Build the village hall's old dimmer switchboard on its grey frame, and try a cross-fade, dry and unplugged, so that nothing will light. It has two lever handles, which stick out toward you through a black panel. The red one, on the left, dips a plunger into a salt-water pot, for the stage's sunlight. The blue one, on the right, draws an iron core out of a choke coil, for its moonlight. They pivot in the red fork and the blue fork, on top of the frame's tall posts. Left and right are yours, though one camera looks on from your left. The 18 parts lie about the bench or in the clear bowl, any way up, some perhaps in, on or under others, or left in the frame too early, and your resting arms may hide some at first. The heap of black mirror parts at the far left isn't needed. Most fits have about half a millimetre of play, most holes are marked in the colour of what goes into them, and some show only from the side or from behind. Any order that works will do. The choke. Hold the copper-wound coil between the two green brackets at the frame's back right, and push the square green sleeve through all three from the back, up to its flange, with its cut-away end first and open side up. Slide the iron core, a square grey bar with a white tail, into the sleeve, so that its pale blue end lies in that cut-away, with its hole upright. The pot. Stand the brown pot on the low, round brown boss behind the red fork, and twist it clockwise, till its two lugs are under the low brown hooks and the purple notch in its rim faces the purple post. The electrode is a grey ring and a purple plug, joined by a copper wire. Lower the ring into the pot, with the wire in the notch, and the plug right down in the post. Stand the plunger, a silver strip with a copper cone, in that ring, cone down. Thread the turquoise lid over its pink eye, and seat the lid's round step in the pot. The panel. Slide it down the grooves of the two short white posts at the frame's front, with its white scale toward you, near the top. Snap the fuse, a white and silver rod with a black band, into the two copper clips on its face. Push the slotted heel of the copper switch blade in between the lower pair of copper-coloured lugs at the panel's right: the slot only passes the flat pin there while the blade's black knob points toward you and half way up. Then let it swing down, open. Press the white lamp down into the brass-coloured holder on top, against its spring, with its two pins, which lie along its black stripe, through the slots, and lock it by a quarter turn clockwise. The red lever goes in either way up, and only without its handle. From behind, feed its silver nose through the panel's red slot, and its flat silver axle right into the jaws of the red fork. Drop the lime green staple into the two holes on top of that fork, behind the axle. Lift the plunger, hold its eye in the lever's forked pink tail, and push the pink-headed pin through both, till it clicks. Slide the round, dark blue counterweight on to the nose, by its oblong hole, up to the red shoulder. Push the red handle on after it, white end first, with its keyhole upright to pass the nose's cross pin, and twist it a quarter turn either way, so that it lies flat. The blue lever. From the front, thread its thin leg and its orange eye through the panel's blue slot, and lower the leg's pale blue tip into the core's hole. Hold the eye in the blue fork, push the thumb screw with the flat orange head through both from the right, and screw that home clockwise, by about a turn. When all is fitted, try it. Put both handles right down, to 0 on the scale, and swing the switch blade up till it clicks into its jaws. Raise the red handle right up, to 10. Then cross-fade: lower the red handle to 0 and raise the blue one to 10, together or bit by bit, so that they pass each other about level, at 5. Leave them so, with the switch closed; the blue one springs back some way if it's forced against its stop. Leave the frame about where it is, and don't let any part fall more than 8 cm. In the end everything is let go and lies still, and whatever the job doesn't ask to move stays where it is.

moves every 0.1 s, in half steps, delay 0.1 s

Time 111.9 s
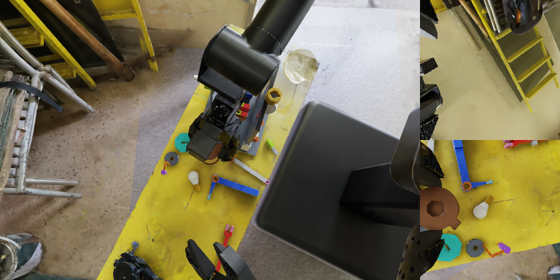C579 R500700281481593470415500553058e560610354 L494644234450472582554416505083e538584158

R496418491476506494490e514492537
R497444497482506496490e515502529
R497452493477506496490
R505452490469508490490
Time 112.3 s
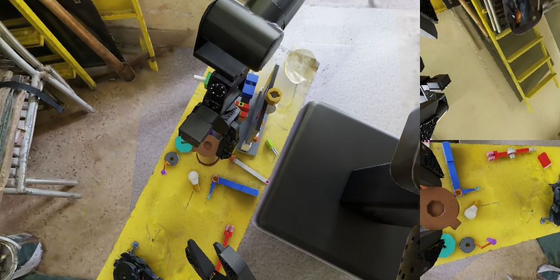C579 R500689280483589459417509555058e562608359 L494644234450472582554416505083e538584158

R498446494464512490490
R500448489462512491490
R503450490462512491490
R504450492462512491490
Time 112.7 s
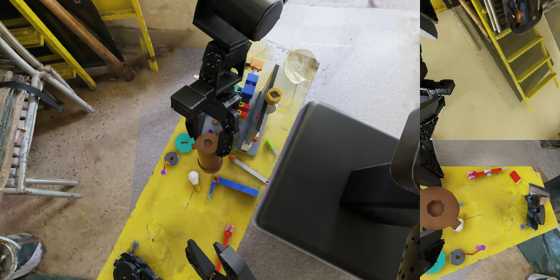C579 R500678278485576437424531557058e568610367 L494644234450472582554416505083e538584158

R501448491462510491490
R501448491462510491490
R499448492462512489490
R499450496463512488490
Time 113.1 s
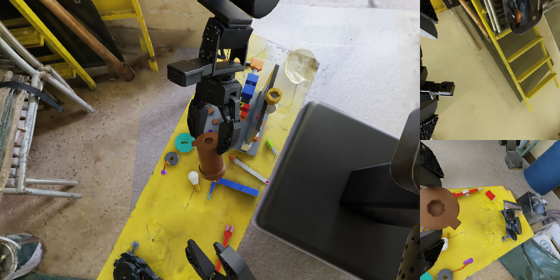C579 R500669277484561422429548552058e573614372 L494644234450472582554416505083e538584158

R499448496464512490490
R499448496462512491490e533538509
R500448494462512491490e534542504
R501448491462512489490
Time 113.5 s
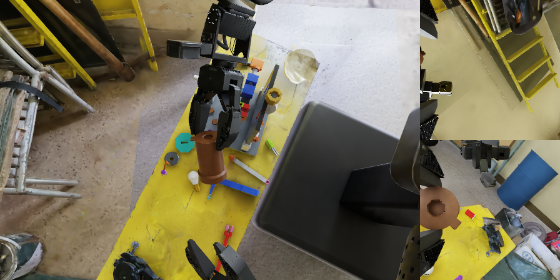C579 R500659276481541411437565543058e579620375 L494644234450472582554416505083e538584158

R499446496462512491490
R500448496462512491490
R500448496462512491490 L508486516502502516500
R502448495462510491490 L515472535505502530500
